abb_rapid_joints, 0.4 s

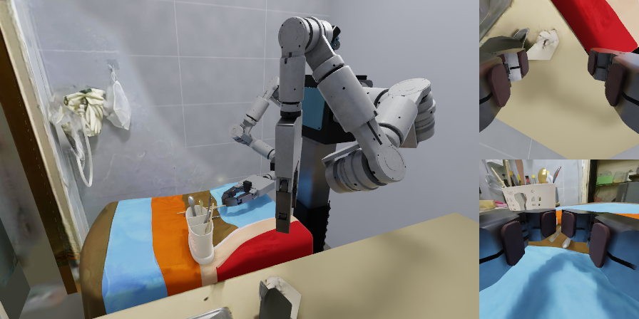R joints -54 91 -31 -90 -53 92 112, 493 1 68, 92 40 -7, 39 -92 -12, 17. L joints -151 -66 117 -106 -76 142 -23, 441 441 259, -7 -4 -100, -66 -75 7, 102. Camera 759 927 631, -32 -88 -34, -94 34 0
T_ROB_R: MoveAbsJ [-54.2,91.4,-31.4,-90.0,-52.9,92.2,111.6], vmax, fine, tool0;
T_ROB_R: g_MoveTo 16.6;
T_ROB_L: MoveAbsJ [-151.0,-66.2,117.5,-106.4,-75.8,141.6,-22.7], vmax, fine, tool0;
T_ROB_L: g_MoveTo 101.7;

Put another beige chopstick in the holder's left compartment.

T_ROB_R: MoveAbsJ [-53.8,92.9,-17.0,-89.5,-50.8,95.5,126.4], vmax, fine, tool0;
T_ROB_R: g_MoveTo 16.2;
T_ROB_L: MoveAbsJ [-150.9,-66.0,117.4,-106.5,-75.7,141.6,-22.7], vmax, fine, tool0;
T_ROB_L: g_MoveTo 101.3;
